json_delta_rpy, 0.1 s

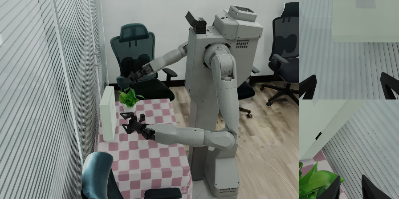R 554 -305 253, 83 50 -23, 51 -54 67, 29. L 586 194 288, 71 -70 -5, -5 2 -100, 88. Camera 564 1581 1384, -9 -82 -56, -99 11 0

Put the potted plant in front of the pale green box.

{"right": {"position": {"x": -8.9, "y": -10.3, "z": -2.0}, "rotation": {"roll": 2.0, "pitch": 2.7, "yaw": -1.6}, "grip": 0.37}, "left": {"position": {"x": 0.1, "y": -0.3, "z": 0.4}, "grip": 1.00}}
